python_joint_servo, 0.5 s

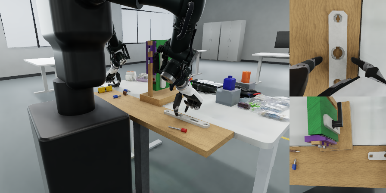R joints 52 -41 -19 91 -78 -26 -26, 344 -237 33, -6 25 -97, 99 13 -3, 55, tips -2 98 205, -4 173 214, -13 120 143, -34 125 145, -52 130 146. L joints -75 5 89 -47 -79 33 31, 382 462 16, 30 0 -95, -18 98 -6, 23, tips 11 114 205, 12 158 210, 20 120 144, 41 126 145, 59 131 145. Camera -231 -769 348, 55 78 -30, 81 -58 -1
right.servo_j([0.901, -0.713, -0.332, 1.594, -1.364, -0.461, -0.454])
right.gripper.move(0.055)
right.move_thumb(-0.002, 0.098, 0.205)
right.move_index(-0.004, 0.173, 0.214)
right.move_middle(-0.013, 0.120, 0.143)
right.move_ring(-0.034, 0.125, 0.145)
right.move_little(-0.052, 0.130, 0.146)
left.servo_j([-1.314, 0.084, 1.554, -0.829, -1.384, 0.580, 0.535])
left.gripper.move(0.023)
left.move_thumb(0.011, 0.114, 0.205)
left.move_index(0.012, 0.158, 0.210)
left.move_middle(0.020, 0.120, 0.144)
left.move_ring(0.041, 0.126, 0.145)
left.move_little(0.059, 0.131, 0.145)

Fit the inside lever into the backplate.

right.servo_j([0.872, -0.673, -0.332, 1.539, -1.364, -0.475, -0.437])
right.gripper.move(0.060)
right.move_thumb(-0.003, 0.098, 0.205)
left.gripper.move(0.000)
